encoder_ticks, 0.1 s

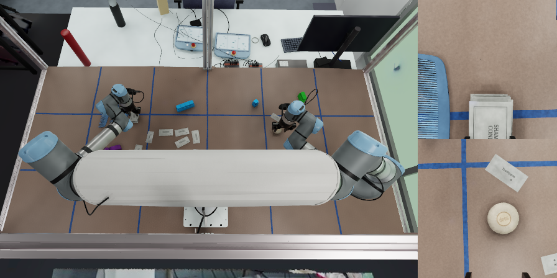R joints 51 -89 115 -83 123 51, 427 -459 140, 0 0 -100, -5 -100 0, 58. L joints -57 -109 -78 -112 -127 -43, 584 493 43, 0 0 -100, -5 -100 0, 46. Camera -160 4 1564, 35 -1 -94, -1 -100 1
2634,1031,3351,1098,3442,2628,58,1399,803,1156,774,607,1562,46

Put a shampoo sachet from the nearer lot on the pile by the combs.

2634,1031,3351,1098,3442,2628,58,1401,800,1161,771,608,1561,58
